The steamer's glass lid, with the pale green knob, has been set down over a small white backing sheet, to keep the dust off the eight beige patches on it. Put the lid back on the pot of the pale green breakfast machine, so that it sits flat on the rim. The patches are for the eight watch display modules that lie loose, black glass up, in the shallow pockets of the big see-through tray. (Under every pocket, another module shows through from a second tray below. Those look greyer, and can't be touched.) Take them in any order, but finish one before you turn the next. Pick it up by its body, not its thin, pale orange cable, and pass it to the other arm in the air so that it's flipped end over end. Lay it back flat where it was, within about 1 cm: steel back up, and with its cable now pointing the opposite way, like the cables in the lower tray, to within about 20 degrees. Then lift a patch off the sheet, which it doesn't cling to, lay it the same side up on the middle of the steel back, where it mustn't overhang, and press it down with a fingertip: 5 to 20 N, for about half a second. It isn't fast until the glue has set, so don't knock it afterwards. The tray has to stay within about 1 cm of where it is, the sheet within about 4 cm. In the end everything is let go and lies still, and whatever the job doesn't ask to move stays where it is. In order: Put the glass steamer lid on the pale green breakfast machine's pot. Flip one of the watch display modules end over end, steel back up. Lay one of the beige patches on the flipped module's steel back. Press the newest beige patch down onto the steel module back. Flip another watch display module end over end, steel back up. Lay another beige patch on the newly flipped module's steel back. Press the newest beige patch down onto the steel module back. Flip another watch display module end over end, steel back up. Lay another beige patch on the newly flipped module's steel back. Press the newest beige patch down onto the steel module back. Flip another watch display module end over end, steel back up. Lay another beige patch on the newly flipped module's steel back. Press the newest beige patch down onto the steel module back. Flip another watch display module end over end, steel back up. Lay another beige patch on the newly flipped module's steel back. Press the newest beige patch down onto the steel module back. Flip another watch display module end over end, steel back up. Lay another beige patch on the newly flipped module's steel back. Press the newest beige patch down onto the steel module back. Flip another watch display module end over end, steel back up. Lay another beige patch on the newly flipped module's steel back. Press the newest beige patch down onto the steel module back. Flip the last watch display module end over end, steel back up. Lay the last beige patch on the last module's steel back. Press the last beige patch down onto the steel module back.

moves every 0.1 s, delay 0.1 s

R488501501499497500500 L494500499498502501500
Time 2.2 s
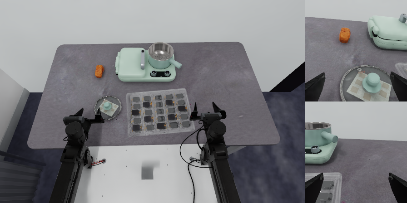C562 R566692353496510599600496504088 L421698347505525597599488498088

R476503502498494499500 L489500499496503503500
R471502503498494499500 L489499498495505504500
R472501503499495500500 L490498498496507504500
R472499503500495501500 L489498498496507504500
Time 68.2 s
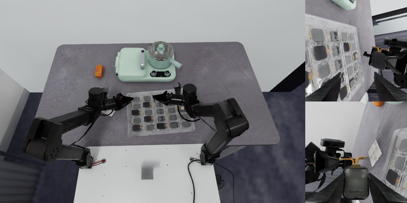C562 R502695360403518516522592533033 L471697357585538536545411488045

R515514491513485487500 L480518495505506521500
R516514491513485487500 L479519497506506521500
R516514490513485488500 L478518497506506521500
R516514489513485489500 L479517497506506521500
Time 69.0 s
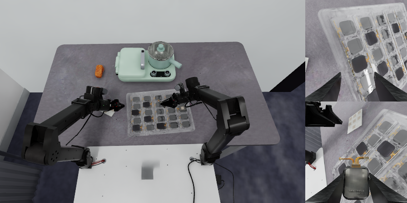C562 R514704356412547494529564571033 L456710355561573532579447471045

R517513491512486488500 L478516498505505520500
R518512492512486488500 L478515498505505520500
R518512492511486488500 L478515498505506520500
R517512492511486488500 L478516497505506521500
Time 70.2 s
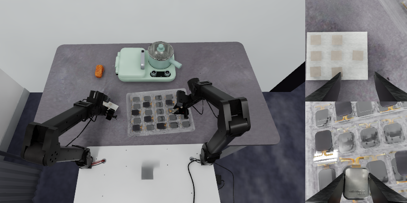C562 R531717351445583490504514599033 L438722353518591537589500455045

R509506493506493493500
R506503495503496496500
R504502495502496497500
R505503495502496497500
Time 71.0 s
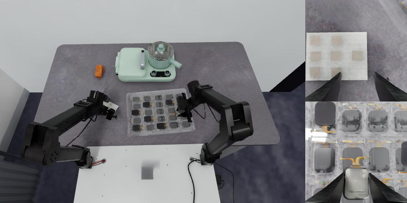C562 R537721349458591496489499599033 L438722353518591537589500455045

R501500496
R499499496
R499499496
R499499496
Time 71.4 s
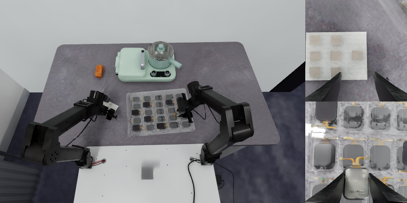C562 R537721349459591497487498599033 L438722353519591537589500454045

R499499496
R499499497
R499499497
R499499498
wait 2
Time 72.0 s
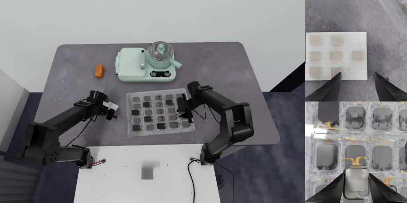C562 R537721348459591495487499599033 L438722353519591537589500454045

hold
hold
R490503500 L504504507500502500484
R483506499 L506508513501504500484
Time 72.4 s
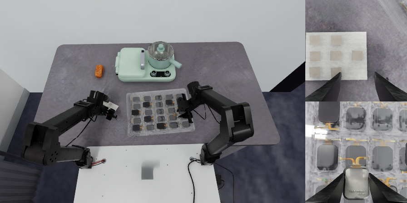C562 R536721348458591495488500599033 L439723353519592536589500454039

R485507500 L506506512501504500490
R489508500 L505504510502503500500
R489508500 L504505509501503500500
R489508499 L503506508
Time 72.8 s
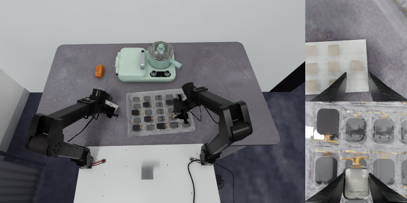C562 R531723347458590495487500599033 L440726357520592535587500450030

R492507500 L503505508
R496506501 L502503506
R499507501 L501503504501501500500
R499509501 L501505502
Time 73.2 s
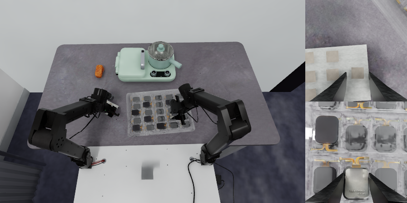C562 R528725347457590495488500599033 L441727359520592535586500449030

R499510501 L501506502
R499511501 L501507502
R500508501 L500505500
R501504501 L500503499
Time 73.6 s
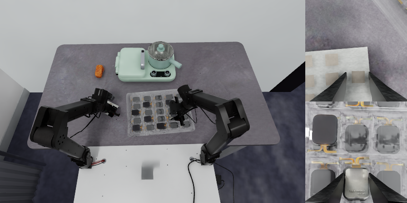C562 R527727347457590495488500599033 L441729360521591535586501448030

R501502501
R501503501
R501503501
R501502501
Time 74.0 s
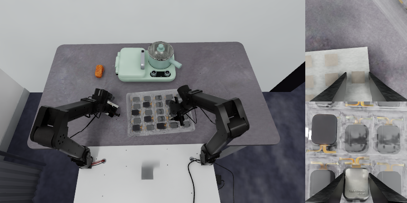C562 R527727347458590495488500599033 L441729360521591535586501448030

R501502501
hold
hold
hold
R501501500500500500514 L499501499500500500480
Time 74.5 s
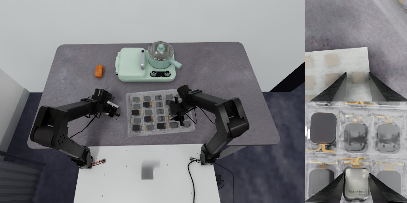C562 R527728347458591495488499599033 L441729360521591536586501448030

R501501500500500500510 L499501499500500500480
R501501499499500499505 L498501499500500501488
R501501497 L498501499499500501495
R501501498 L498501499499500501495
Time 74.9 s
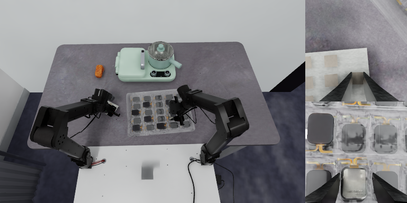C562 R527728348458591496488498599043 L442729360521591536585501448015

R501501498 L499501499499500501495
R500497497 L499497500499499500505
R500494497 L500494500
R505481500500507503500 L505481500500506500500
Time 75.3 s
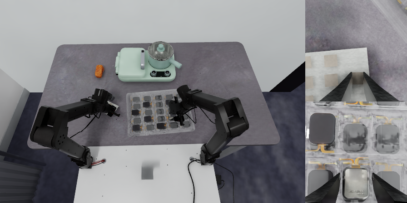C562 R528728346460591494487501599043 L441729359521592534585500448015

R508468505502513507500 L511468502502512500500
R514470508502513508500 L523473501502514499500
R519480507501510507500 L531487496501513498500
R522484508501508506500 L534496494500511498500
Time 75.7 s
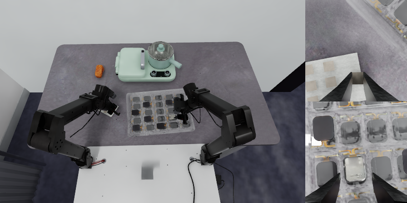C562 R534719348455589501503500600043 L447722358524592531577501436015

R522483509502506506500 L535495498501510498500
R521483509503506506500 L536494499502509498500
R521482510504506506500 L535494499502508498500
R521482511504506506500 L534494499502508498500
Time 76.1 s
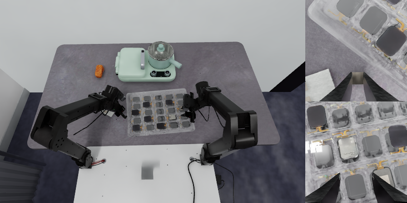C562 R544715350452587506513500599043 L460722355528592526567500426015

R522481511503506506500 L534493500502508498500
R523481510503506506500 L535494499502508498500
R522482510503506506500 L535494498502508498500
R522483510503506506500 L534494498502508498500
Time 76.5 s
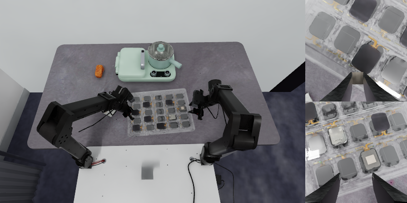C562 R554711353449585511522500597043 L472721354532592523558500419015

R523483510504506506500 L534494499502508498500
R523482510504506506500 L535495498501508498500
R523482510503506506500 L535495497501508498500
R523482510503506505500 L535494497501508498500
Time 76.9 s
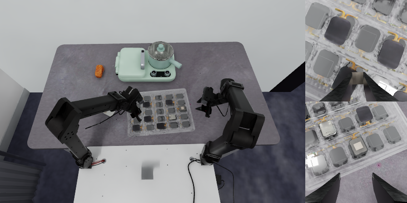C562 R564706356446582517531501595043 L484721352534592519549500413015

R523483509503506505500 L535495497501509498500
R513487507504504504500 L535495497501509498500
R503492505503501503500 L535495496501509498500
R498494504503500502500 L536494495501510498500
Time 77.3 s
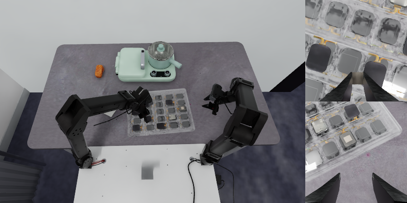C562 R570703358444580520537502593043 L496720351536592516538501408015

R499494504503500502500 L536495495501510498500
R499494505503500501500 L536495495500510498500
R499494505503500501500 L536495494500510498500
R499495503 L533495494500509498500
